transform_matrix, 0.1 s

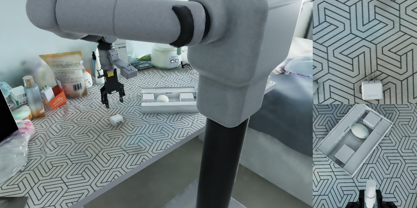R 360 -280 234, 4 56 -83, 100 -6 0, 16. L 382 169 84, -9 0 -100, 5 100 0, 57. Camera -370 643 613, 63 -58 -52, -68 -74 0
right matrix: 0.052 0.998 0.038 0.360 0.826 -0.064 0.560 -0.280 0.561 0.003 -0.828 0.234; gripper: 0.016
left matrix: -0.994 0.050 -0.092 0.382 0.050 0.999 0.004 0.169 0.092 -0.001 -0.996 0.084; gripper: 0.057

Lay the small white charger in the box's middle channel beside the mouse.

right matrix: 0.052 0.998 0.038 0.360 0.826 -0.065 0.560 -0.280 0.561 0.002 -0.827 0.234; gripper: 0.001
left matrix: -0.995 0.014 -0.098 0.385 0.015 1.000 -0.004 0.183 0.098 -0.005 -0.995 0.086
